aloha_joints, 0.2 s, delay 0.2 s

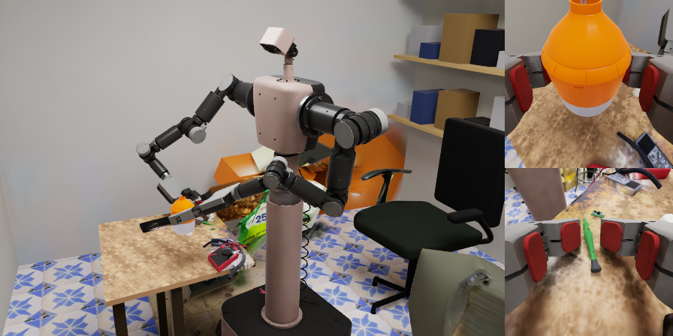R joints -52 80 -98 23 64 -95 51, 266 -226 19, -29 79 -53, 94 33 -2, 15. L joints -80 -106 142 -116 6 60 14, 458 -42 173, 51 -72 -47, -83 -56 -3, 73. Torso joints 43. Base. Camera 1027 1384 912, -50 -80 -34, -85 53 0
[-1.401, -1.843, 2.483, -2.019, 0.105, 1.048, 0.240, 0.69, -0.908, 1.390, -1.714, 0.404, 1.117, -1.652, 0.894, 0.14, 0.043, 0.000, 0.000, 0.000]

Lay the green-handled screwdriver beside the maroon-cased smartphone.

[-1.401, -1.843, 2.483, -2.019, 0.105, 1.048, 0.240, 0.68, -0.912, 1.386, -1.715, 0.411, 1.125, -1.650, 0.892, 0.33, 0.043, 0.000, 0.000, 0.000]
